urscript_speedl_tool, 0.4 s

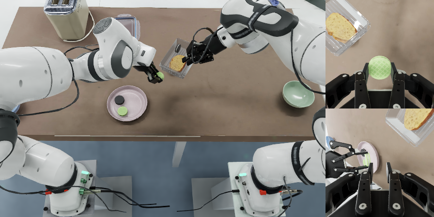R 104 729 580, -71 71 -5, 71 71 5, 28. L -16 784 542, 47 88 8, 27 -6 -96, 43. Camera 911, 1 89 45, 100 -1 0

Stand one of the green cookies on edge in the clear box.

speedl(in_tool([0.004, 0.001, 0.003, 0.00, -0.01, 0.01]), a=5) # right
rq_move(173) # right
speedl(in_tool([0.097, -0.008, 0.020, -0.10, 0.30, 0.23]), a=5) # left
rq_move(131) # left
